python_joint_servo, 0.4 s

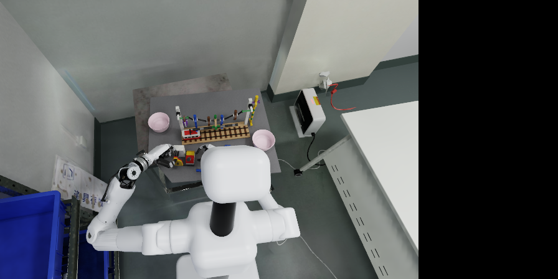R joints -14 -11 24 -123 15 29 29, 377 60 97, -9 100 0, 99 9 4, 28, tips -39 125 189, -45 172 207, -50 121 152, -70 125 143, -91 131 136. L joints -20 50 -1 -131 1 34 -50, 360 158 134, -12 -78 -62, 99 -16 2, 10, tips 22 105 200, 22 152 212, 33 118 159, 55 122 155, 77 127 151. Camera -101 28 1124, 48 -3 -88, -11 -99 -2
right.servo_j([-0.247, -0.201, 0.419, -2.145, 0.269, 0.509, 0.514])
right.gripper.move(0.028)
right.move_thumb(-0.039, 0.125, 0.189)
right.move_index(-0.045, 0.172, 0.207)
right.move_middle(-0.050, 0.121, 0.152)
right.move_ring(-0.070, 0.125, 0.143)
right.move_little(-0.091, 0.131, 0.136)
left.servo_j([-0.349, 0.864, -0.022, -2.287, 0.017, 0.588, -0.881])
left.gripper.move(0.010)
left.move_thumb(0.022, 0.105, 0.200)
left.move_index(0.022, 0.152, 0.212)
left.move_middle(0.033, 0.118, 0.159)
left.move_ring(0.055, 0.122, 0.155)
left.move_little(0.077, 0.127, 0.151)

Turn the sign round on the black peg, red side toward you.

right.servo_j([-0.155, -0.207, 0.325, -2.077, 0.232, 0.281, 0.395])
right.gripper.move(0.026)
left.servo_j([-0.320, 0.811, 0.156, -2.231, 0.196, 0.472, -0.909])
left.gripper.move(0.000)
